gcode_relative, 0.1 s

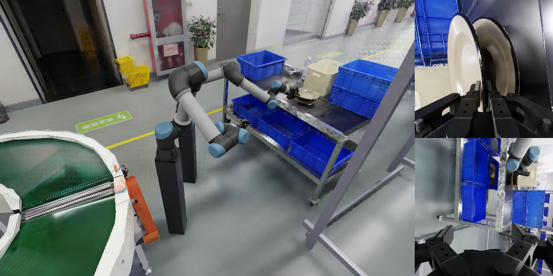R 512 -242 306, 59 66 -48, 31 36 88, 85. L 981 510 185, 80 35 -49, -44 -20 -87, 8. Camera 409 -1406 1165, -10 77 -62, 99 12 0

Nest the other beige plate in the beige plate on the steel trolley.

T1 G91 G1 X0.0 Y0.0 Z0.0 A0.0 B0.0 C0.0 S84.7
T2 G91 G1 X0.1 Y-0.1 Z-2.6 A0.0 B0.0 C0.0 S0.0
